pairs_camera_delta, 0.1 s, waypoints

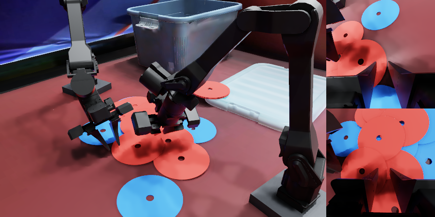R -9 69 811, -26 53 81, 93 -11 36, 26. L -142 101 778, 44 89 4, -84 43 -32, 26. Camera 499, 0 -87 -49

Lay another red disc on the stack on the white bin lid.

R: position x=+0 y=+9 z=+5 rotation rx=-0.6 ry=-0.5 rz=+0.5 grip=-1 | L: position x=+0 y=+7 z=+4 rotation rx=-0.2 ry=-0.1 rz=+0.1 grip=-1
